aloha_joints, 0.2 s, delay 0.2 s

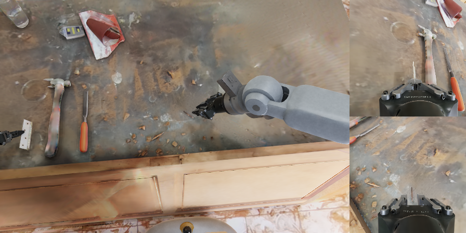R joints 2 43 -65 102 88 -40 10, 483 -50 68, 28 47 -83, 72 -68 -14, 22. L joints 41 -1 30 -74 -97 32 30, 462 524 64, 50 -38 -78, -1 -90 43, 2. Camera 106 58 973, 37 -4 -93, -10 -100 0
[0.711, -0.023, 0.521, -1.299, -1.686, 0.554, 0.527, 0.02, 0.042, 0.749, -1.128, 1.785, 1.532, -0.705, 0.167, 0.22]

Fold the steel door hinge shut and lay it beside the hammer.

[0.723, -0.067, 0.534, -1.244, -1.664, 0.527, 0.547, 0.00, 0.131, 0.797, -1.237, 1.797, 1.611, -0.699, 0.269, 0.22]
